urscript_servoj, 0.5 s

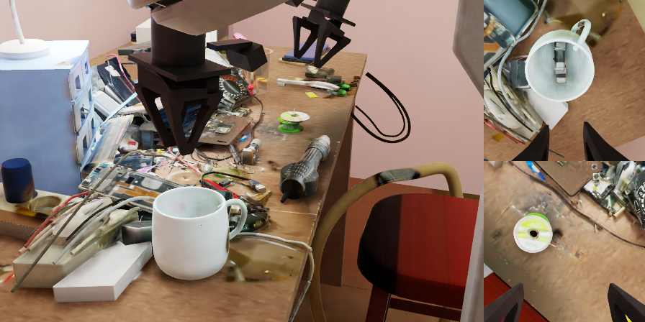R joints -53 -92 89 115 -56 -30 16, 408 -404 122, 31 31 -90, 70 -71 0, 69. L joints 57 61 -81 -123 -23 28 82, 413 192 171, 3 3 -100, -82 57 0, 28. Camera 124 810 439, 30 -87 -40, -94 -33 0
servoj([-0.9216, -1.5997, 1.5510, 2.0135, -0.9820, -0.5197, 0.2768]) # right
rq_move(59) # right
servoj([0.9955, 1.0691, -1.4097, -2.1465, -0.3992, 0.4888, 1.4296]) # left
rq_move(175) # left

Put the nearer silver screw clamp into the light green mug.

rq_move(55) # right
servoj([0.9939, 1.0721, -1.4142, -2.1465, -0.4019, 0.4876, 1.4273]) # left
